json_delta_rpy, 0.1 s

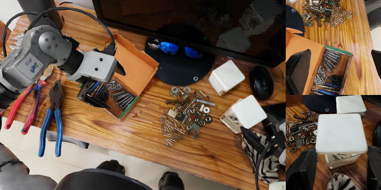R 281 -230 92, 58 62 -52, 72 -69 -3, 63. L 253 103 146, -7 -69 -72, -100 8 1, 79. Camera 110 -4 669, 27 8 -96, 28 -96 0

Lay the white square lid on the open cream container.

{"right": {"position": {"x": 0.0, "y": 0.0, "z": -0.4}, "grip": 0.28}, "left": {"position": {"x": -1.6, "y": -0.6, "z": 1.4}, "rotation": {"roll": -0.7, "pitch": 0.2, "yaw": 0.4}, "grip": 1.00}}
